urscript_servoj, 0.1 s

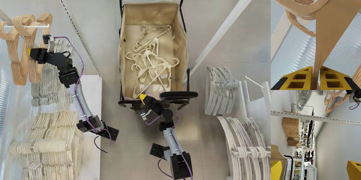R joints 30 72 31 49 -42 -92, 254 45 605, 30 95 11, -17 -6 98, 79. L joints 41 89 105 -1 -50 73, 222 590 880, -3 98 17, 49 17 -86, 5. Camera -2 -2 1658, 26 9 -96, 34 -94 1
servoj([0.5249, 1.2591, 0.5451, 0.8618, -0.7314, -1.6139]) # right
rq_move(39) # right
servoj([0.7124, 1.5479, 1.8380, -0.0153, -0.8713, 1.2707]) # left
rq_move(242) # left

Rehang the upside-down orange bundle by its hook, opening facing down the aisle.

servoj([0.5368, 1.2987, 0.5469, 0.8697, -0.6958, -1.6350]) # right
rq_move(36) # right
servoj([0.7080, 1.4708, 1.6836, 0.1692, -0.8632, 1.2394]) # left
rq_move(255) # left
